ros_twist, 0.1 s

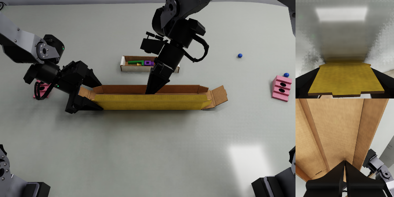R 226 2 92, -50 49 -71, -81 1 58, 0. L 279 146 13, 0 -71 -70, 100 -2 2, 67. Camera -88 8 471, 62 -1 -78, -2 -100 0

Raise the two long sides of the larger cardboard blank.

right_twist: {linear: {x: -0.008, y: -0.002, z: -0.022}, angular: {x: 0.01, y: -0.02, z: -0.02}}
right_gripper: {position: 0.000}
left_twist: {linear: {x: 0.000, y: 0.000, z: 0.000}, angular: {x: 0.00, y: 0.00, z: 0.00}}
left_gripper: {position: 0.058}
